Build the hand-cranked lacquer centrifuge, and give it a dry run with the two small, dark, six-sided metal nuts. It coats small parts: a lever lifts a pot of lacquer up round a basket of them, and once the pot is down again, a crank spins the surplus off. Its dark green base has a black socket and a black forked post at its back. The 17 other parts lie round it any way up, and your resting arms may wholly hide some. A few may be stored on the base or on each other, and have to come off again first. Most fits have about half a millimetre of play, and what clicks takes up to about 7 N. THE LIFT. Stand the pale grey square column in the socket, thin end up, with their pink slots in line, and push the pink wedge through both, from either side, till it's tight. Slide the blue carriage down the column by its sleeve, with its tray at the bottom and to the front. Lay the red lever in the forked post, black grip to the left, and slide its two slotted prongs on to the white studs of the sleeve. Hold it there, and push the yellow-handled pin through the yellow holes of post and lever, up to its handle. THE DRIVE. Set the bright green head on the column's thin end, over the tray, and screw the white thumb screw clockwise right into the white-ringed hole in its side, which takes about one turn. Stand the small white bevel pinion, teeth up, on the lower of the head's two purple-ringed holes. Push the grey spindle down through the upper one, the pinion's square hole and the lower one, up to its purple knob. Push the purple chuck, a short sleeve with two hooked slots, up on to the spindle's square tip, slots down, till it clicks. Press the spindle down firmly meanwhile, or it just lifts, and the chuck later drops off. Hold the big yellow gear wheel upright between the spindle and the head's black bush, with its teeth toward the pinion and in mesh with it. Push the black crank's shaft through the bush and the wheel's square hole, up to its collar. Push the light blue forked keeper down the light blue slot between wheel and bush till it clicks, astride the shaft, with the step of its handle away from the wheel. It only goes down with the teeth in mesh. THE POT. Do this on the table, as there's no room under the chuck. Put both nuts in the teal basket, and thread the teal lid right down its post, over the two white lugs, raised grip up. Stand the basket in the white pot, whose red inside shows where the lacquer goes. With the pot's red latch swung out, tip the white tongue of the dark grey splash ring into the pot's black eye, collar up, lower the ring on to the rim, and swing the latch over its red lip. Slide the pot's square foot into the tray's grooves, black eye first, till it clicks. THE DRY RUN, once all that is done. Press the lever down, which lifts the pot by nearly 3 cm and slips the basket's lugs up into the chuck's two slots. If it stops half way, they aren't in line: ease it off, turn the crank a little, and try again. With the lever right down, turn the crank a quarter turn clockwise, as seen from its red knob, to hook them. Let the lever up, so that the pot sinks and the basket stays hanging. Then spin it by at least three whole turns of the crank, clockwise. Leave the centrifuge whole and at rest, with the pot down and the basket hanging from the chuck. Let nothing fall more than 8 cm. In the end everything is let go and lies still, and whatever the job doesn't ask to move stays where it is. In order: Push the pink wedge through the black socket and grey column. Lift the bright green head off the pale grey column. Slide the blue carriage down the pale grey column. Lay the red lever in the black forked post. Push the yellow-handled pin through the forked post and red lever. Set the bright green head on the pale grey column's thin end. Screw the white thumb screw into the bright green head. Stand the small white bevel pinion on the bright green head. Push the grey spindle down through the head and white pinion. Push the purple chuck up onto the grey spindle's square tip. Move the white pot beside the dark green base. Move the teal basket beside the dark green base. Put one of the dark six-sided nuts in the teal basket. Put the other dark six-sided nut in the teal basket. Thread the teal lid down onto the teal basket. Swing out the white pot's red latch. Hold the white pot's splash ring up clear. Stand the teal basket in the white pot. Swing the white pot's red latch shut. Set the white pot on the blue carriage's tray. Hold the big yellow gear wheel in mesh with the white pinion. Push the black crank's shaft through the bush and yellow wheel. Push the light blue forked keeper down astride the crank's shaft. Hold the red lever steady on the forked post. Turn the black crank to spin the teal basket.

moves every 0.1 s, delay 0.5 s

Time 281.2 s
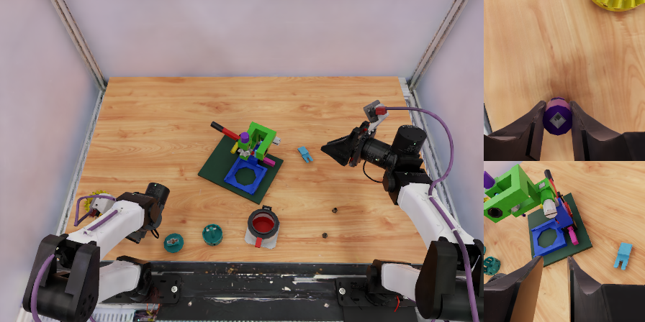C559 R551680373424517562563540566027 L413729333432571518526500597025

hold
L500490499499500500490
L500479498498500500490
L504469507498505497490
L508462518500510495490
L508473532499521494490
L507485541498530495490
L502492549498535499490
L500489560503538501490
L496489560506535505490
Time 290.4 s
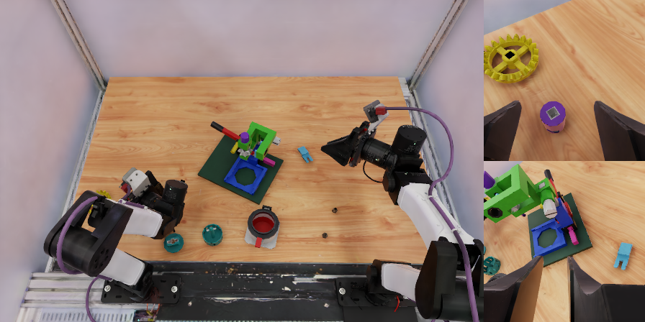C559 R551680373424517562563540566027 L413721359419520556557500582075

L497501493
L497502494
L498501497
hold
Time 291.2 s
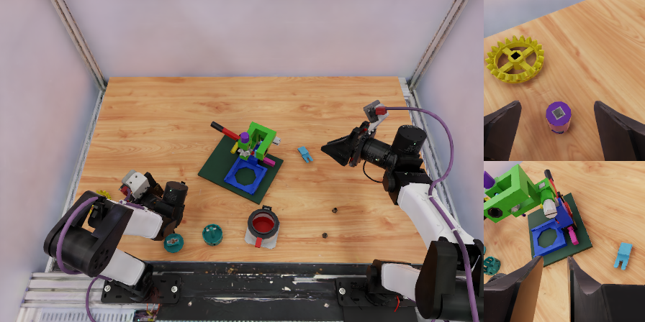C559 R551680373424517562563540566027 L412720357418518555556500583075

L499512505485500491500
L499515507482500486500
L501510508481498479500
L503507505480497475500
L505497501483494471500
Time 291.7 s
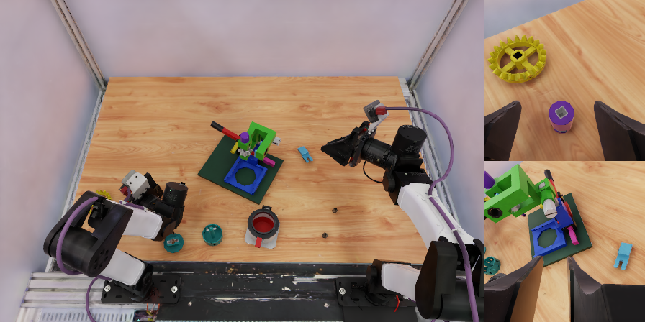C559 R551680373424517562563540566027 L411721357418521553555505583075

L506491497486493469500
L508486490489492470500
L509484487491492471500
L509496488494493477500
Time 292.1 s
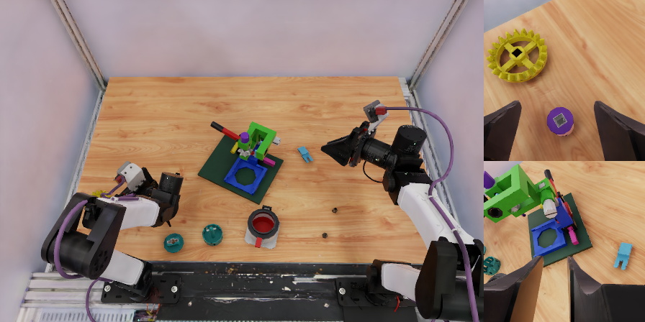C559 R551680373424517562563540566027 L410722360419537546552509585075

L507508490497494483500
L507518492497497488500
L506520496498498492500
L505516498498499494500
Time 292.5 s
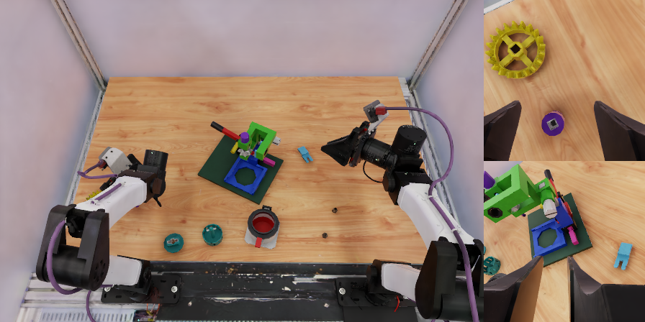C559 R551680373424517562563540566027 L409715361428559536546503589075

L505512501499499495500
L504508503500500495500
L504506504501500495500
L504506504501500495500
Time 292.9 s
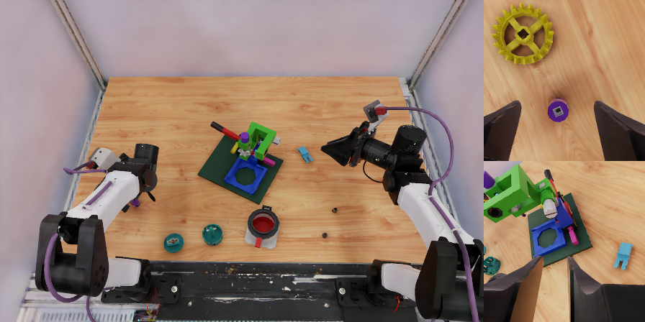C559 R551680373424517562563540566027 L410717357433568530541501591075

L504506504501500496500
L503505503501500496500
L502504502
L501502502
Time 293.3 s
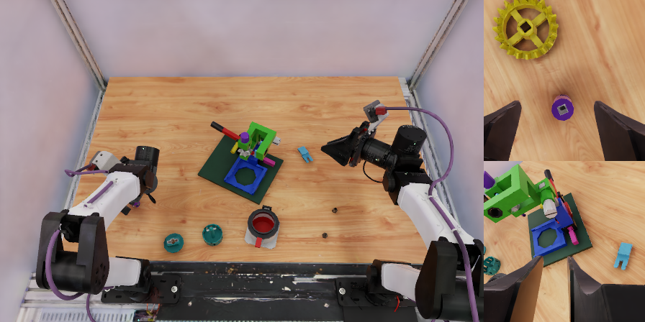C559 R551680373424517562563540566027 L410718357433568529541502591075

hold
hold
hold
hold
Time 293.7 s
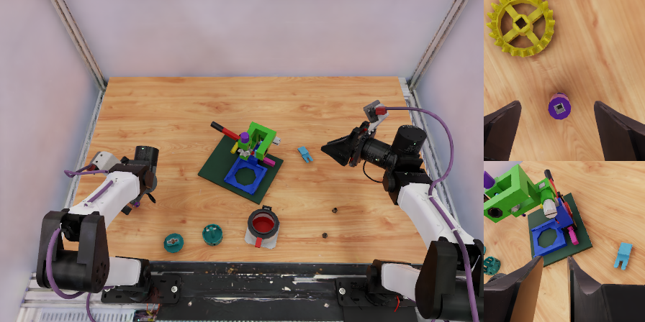C559 R551680373424517562563540566027 L411719357435570529541500591075

hold
L500504500499499501483
L501509499499498501483
L501514499499496501487
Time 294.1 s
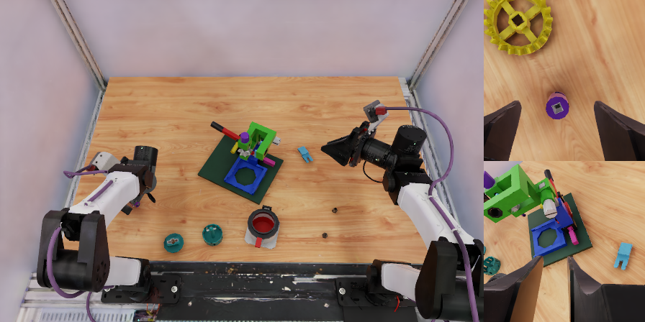C559 R551680373424517562563540566027 L411719358436571530541499591075

L501515499500495501500
L499510499501496501500
L499508500501498502500
L499506501502499502500
L499507501
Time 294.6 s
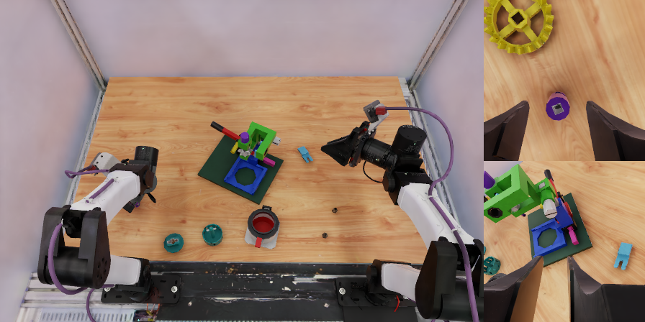C559 R551680373424517562563540566027 L411722357436572527539500592059

L499508500
L499507501
L499507501
L499505501
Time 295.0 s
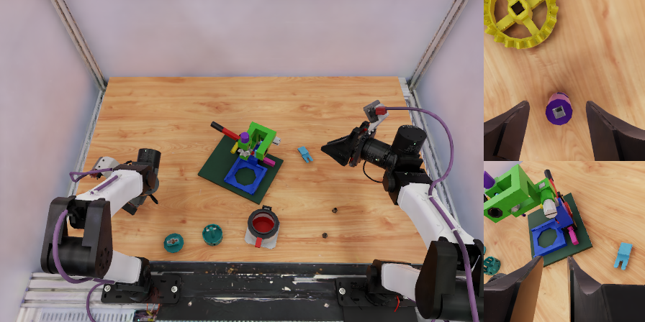C559 R551680373424517562563540566027 L411726357436572525536500593059

L499503501
hold
hold
hold
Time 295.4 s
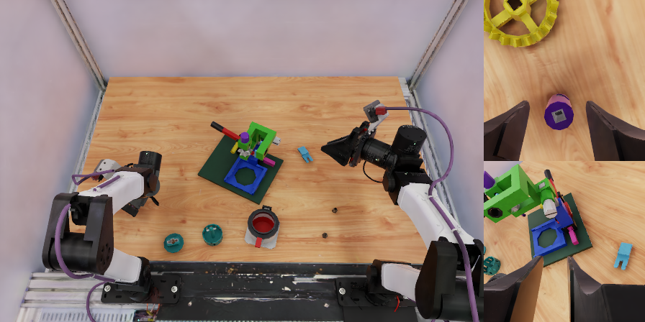C559 R551680373424517562563540566027 L411728357436572525536500593059

L499499499
L498499499
L498499499
L498499499
